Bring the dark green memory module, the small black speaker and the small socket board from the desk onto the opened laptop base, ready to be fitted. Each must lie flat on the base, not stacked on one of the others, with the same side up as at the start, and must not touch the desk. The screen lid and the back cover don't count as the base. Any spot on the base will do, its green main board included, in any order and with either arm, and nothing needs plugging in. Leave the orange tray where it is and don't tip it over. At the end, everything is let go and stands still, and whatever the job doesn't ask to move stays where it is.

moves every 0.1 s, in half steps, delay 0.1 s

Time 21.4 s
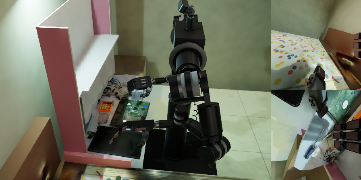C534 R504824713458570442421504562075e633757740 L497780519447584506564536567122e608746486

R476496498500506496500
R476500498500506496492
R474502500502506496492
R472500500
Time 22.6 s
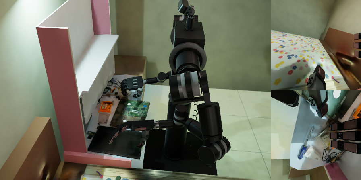C534 R489824712458574447428508569062e621758721 L497780519447584506564536567122e608746486

R484500500
R486500498
R488500502502502498500
R490500502
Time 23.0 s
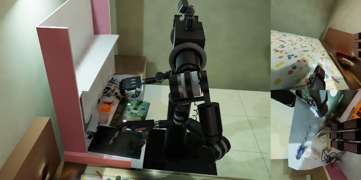C534 R486824712458575448430509570062e618758718 L497780519447584506564536567122e608746486

R490500498
R490500500500502500500
R492500500
R492500500
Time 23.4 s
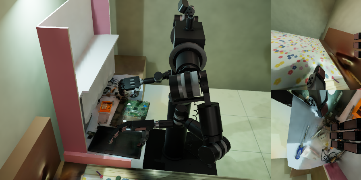C534 R484824712458575449430509571062e616757716 L497780519447584506564536567122e608746486

R492500500500502498500
R494500500
R496500500
R496500500
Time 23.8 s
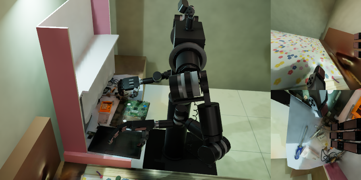C534 R483824712458575450431510572062e614757714 L497780519447584506564536567122e608746486

R494500500
R494500500
R496500500500502498500
R496500500
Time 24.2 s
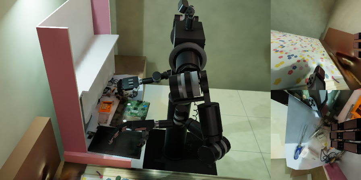C534 R482824712458576450431510572062e613757713 L497780519447584506564536567122e608746486

R494500500
R494500500
R496500500
R496500500502502500500
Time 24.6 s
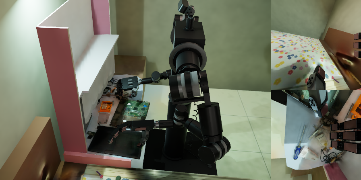C534 R481824712458576450432510573062e612757712 L497780519447584506564536567122e608746486

hold
hold
hold
hold
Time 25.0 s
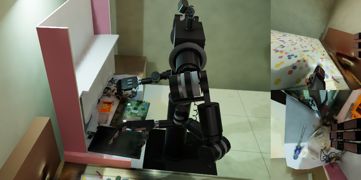C534 R480825712458576451432510573062e611756711 L497780519447584506564536567122e608746486

hold
R500502502
R500504502
R500504502
R502504502
R502504502
R502504502
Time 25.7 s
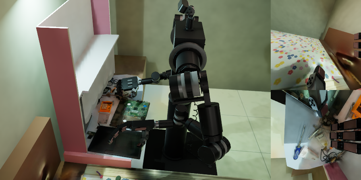C534 R480825713458576451433510573062e611757712 L497780519447584506564536567122e608746486

R502506502
R500506502
R500504502
R502504502
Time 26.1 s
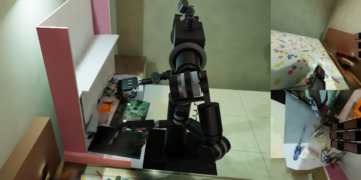C534 R481826713458576451433510573062e611757713 L497780519447584506564536567122e608746486

R502504500
R500506500
R500504500
hold
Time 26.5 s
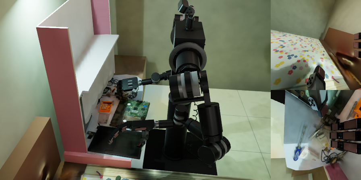C534 R481827713458576451433510573062e611757713 L497780519447584506564536567122e608746486

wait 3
R500502500
R502506500
R514504498
R524502494500496500500
R528502494
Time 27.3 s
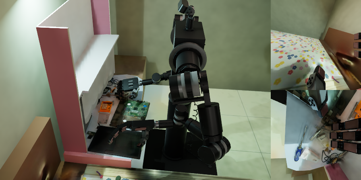C534 R483828713458576451432510573062e612757714 L497780519447584506564536567122e608746486

R518502498500496498500
R518500498
R526500498500498500500
R528502496500496500500
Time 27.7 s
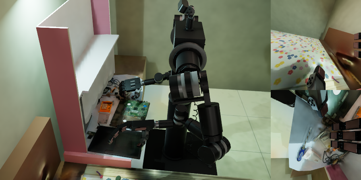C534 R487828712460576449430510571062e617757716 L497780519447584506564536567122e608746486

R518500496
R518500496
R526500496
R528502496
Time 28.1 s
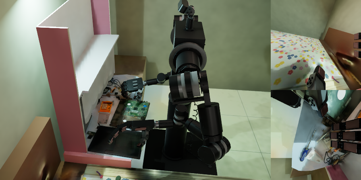C534 R492828711460576449429510570062e621757717 L497780519447584506564536567122e608746486

R520502498
R520500498
R524500498
R528502496
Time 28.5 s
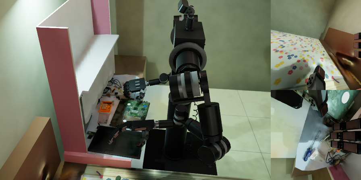C534 R497828710460576449429510570062e626756718 L497780519447584506564536567122e608746486

R520502498
R518500500
R524500502
R528500502
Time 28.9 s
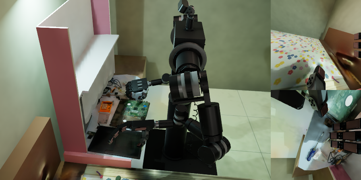C534 R502828710460576449429510570062e630754719 L497780519447584506564536567122e608746486

R520500500
R520502500
R524500502
R528500504
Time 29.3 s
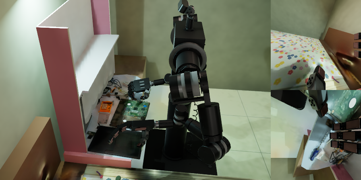C534 R507828710460576449429510570062e634753720 L497780519447584506564536567122e608746486

R520500502
R518502502
R522500502
R522500502
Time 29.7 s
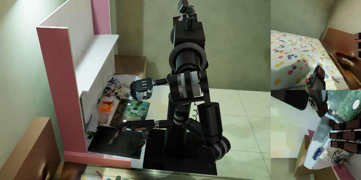C534 R512828711461576449429510570062e638752722 L497780519447584506564536567122e608746486

R520500502
R512500502
hold
hold
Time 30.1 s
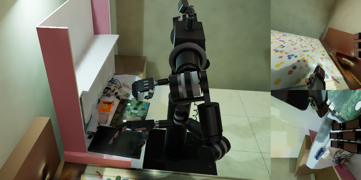C534 R515828711461576449429510570062e641751723 L497780519447584506564536567122e608746486

R500486500
R500470500
R498484500496494510500
R496502502494486520500
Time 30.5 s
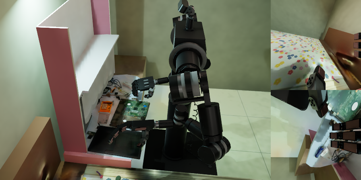C534 R515824711460575448428510569062e642750724 L497780519447584506564536567122e608746486

R498508506500490514500e490520588
R498506506500492512500e484514572
R496504502494488516500
R498506504498488514500
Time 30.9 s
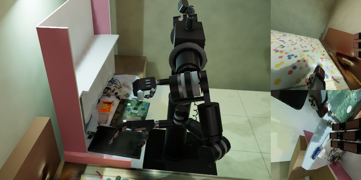C534 R514825711455568442423503563062e639754742 L497780519447584506564536567122e608746486

R498506504500490514500
R496506502496492514500
R496506502498492512500
R498504502500492510500
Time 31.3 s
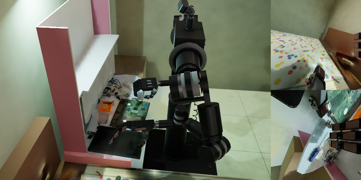C534 R514826711452561436418496558062e633757753 L497780519447584506564536567122e608746486

R498504502498492510500
R496504504498492512500
R496504502498492512500
R498506502498492512500
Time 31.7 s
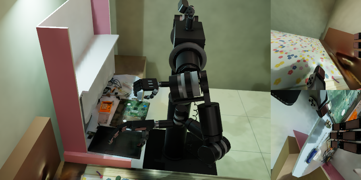C534 R513827712451555432416490553062e628758758 L497780519447584506564536567122e608746486

R498504502498496508500
R498504500498496506500
R498502500498492510500e484508486
R496504502498492512500e482508478
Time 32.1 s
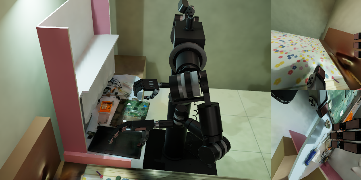C534 R513827712451550429414485549062e624759759 L497780519447584506564536567122e608746486

R496506504498494512500
R498504502498496508500
hold
Re506500492
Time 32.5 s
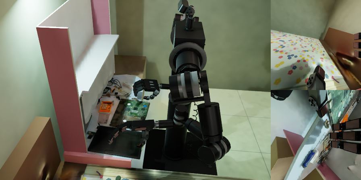C534 R512828713450545426413480546062e620761756 L497780519447584506564536567122e608746486

Re506500492
hold
hold
hold
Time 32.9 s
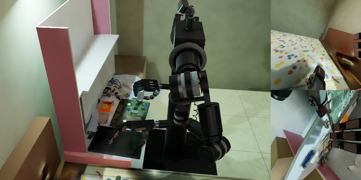C534 R512828712450545426414480546062e620761755 L497780519447584506564536567122e608746486

hold
hold
hold
R494494504504502488500
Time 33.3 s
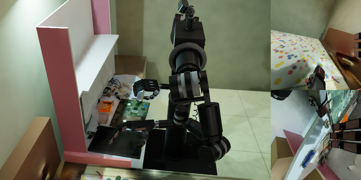C534 R512828713450545426414480546062e621761755 L497780519447584506564536567122e608746486

R490490508508504476500
R492486512508506474510
R490484512508506474510
R488484510508506474510
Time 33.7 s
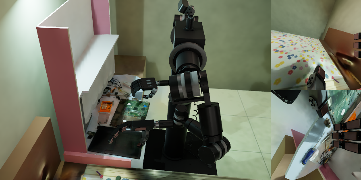C534 R510827714457558431412492548071e628758758 L497780519447584506564536567122e608746486

R486486510508506474507
R482496500504506484484
R478506492500506494483
R478510490500504496500
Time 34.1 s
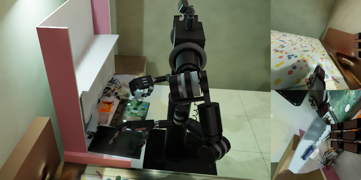C534 R507826715464567435414504551062e632757753 L497780519447584506564536567122e608746486

R476510492502504496500
R484506494
R494506498
R500512500
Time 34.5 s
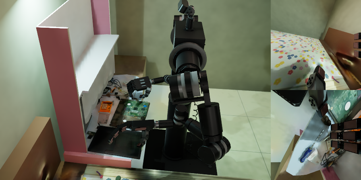C534 R503827713464569437415505553062e629758749 L497780519447584506564536567122e608746486

R500512500
R500512500
R510508500498498502500
R518504500498496506500
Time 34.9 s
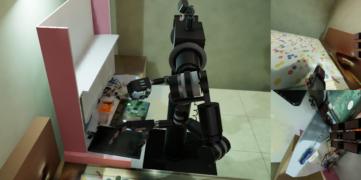C534 R503830713464568436415505553062e628759749 L497780519447584506564536567122e608746486

R520504502500496506500
R520504502500496504500
R520504502498496504500e500496530
R518506502498496504500e498498530
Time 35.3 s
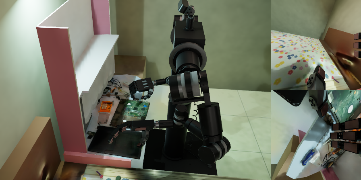C534 R508830713463566434414502550062e629758754 L497780519447584506564536567122e608746486

R510504502
R510504502498496508500
R514504500496496514500
R512506502498496510500
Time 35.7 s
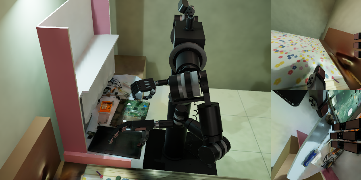C534 R511831713461562432412498548062e628758759 L497780519447584506564536567122e608746486

R510506502498496508500
R510506502498496510500
R510506500498498510500
R508504500498498508500
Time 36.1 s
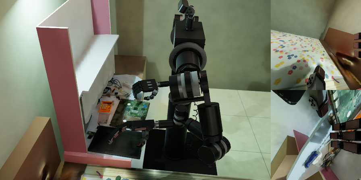C534 R513832714458558430412492546062e626758760 L497780519447584506564536567122e608746486

R506504500498498506500
R506504500498498506500
R506504500498498506500
R504504500498498506500e496504480
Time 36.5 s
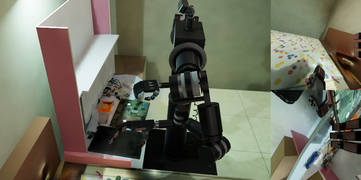C534 R515833714456554428411488545062e624759760 L497780519447584506564536567122e608746486

R504502500498498506500e498504480
R506504502
R504502500500498502500
R502502500498498504500
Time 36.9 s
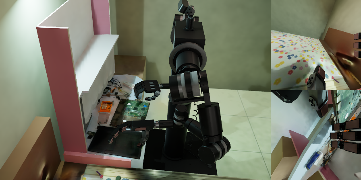C534 R516833714455552427411486544062e623760757 L497780519447584506564536567122e608746486

R504502500
R504502498500498504500
R504502500498498506500
R504502500
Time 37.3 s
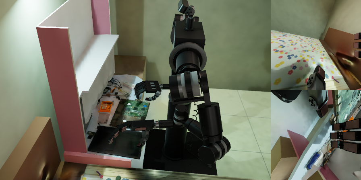C534 R517834714455549426411483543062e621761756 L497780519447584506564536567122e608746486

R504502500500500504500
R504502500498498506500e492504478
R502504498
R502504502500500502500
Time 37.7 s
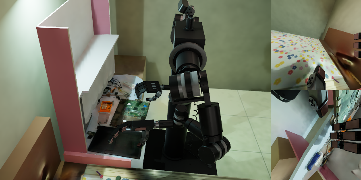C534 R518834714454547424411481542062e620761753 L497780519447584506564536567122e608746486

hold
hold
hold
hold
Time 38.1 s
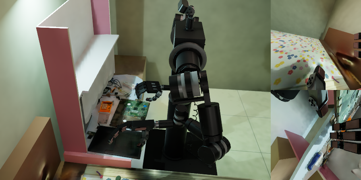C534 R518834714454546424412480542062e620761753 L497780519447584506564536567122e608746486

R500496498504500490500
R498494498510502478500
R500490504512502476500
R500490502510502476500
R500490502510502476500
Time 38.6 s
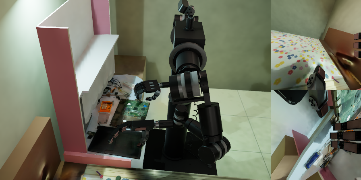C534 R517833713461558429410491542062e628758759 L497780519447584506564536567122e608746486

R500490502510502476500e526486518
R504494504506502488500e512490520
R508496506
R510500508
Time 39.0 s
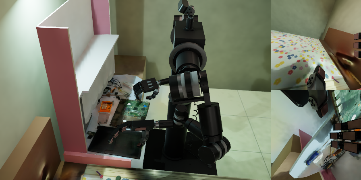C534 R517832714468567433410500543062e633755762 L497780519447584506564536567122e608746486

R510500510
R510500508
R510502508
R510502510
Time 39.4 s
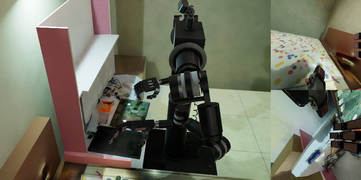C534 R519832715468567433410500543062e635754763 L497780519447584506564536567122e608746486

R510500510
R510500508
R510500508
R500484502496498508514
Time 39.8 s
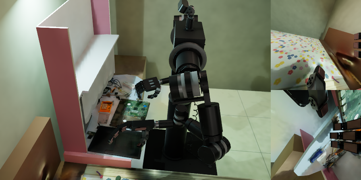C534 R522832717469567433410500543062e635753765 L497780519447584506564536567122e608746486

R492466496492494514514
R488484494492494516507e472506524
R486502494492496516500
R484506492494494514500
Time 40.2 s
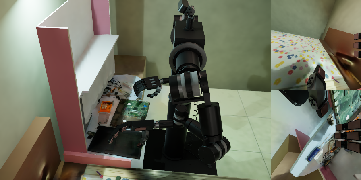C534 R520828716464559428409493540079e632754769 L497780519447584506564536567122e608746486

R486506494494494512500
R492504496496498508500
R492504496500498504479e492508482
R492504496498498504479
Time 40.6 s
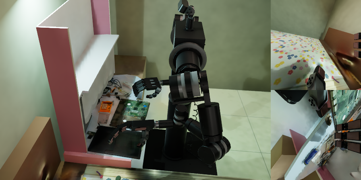C534 R518828715462554425408488537068e626757768 L497780519447584506564536567122e608746486

R492504498498500506500
R492502494498498506500
R492502496
R492504498498498502500
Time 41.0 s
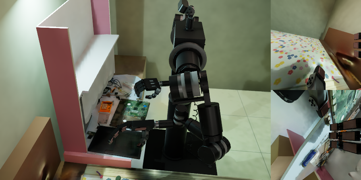C534 R516829714461551423408485537058e623758765 L497780519447584506564536567122e608746486

R494502496498498504500
R494502496
R494502498498500502500
R496502498
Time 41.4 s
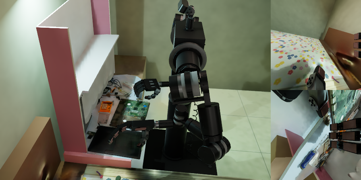C534 R515830714461549422408483536058e621759764 L497780519447584506564536567122e608746486

R496502498500498502500
R496500498498498504500
R496502498e494506482
R496502498e496504482
